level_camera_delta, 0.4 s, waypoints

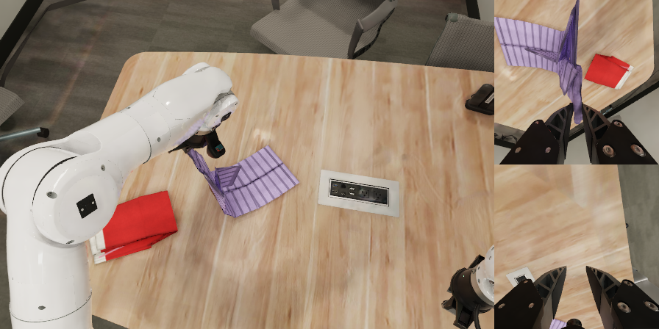R 421 818 116, 0 100 0, -53 0 -85, 33. L -140 770 451, -28 96 10, -74 -14 -65, 12. Camera 1054, 0 89 46, 100 0 0

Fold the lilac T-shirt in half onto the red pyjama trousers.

R500500500500500500501 L435494482497513499488
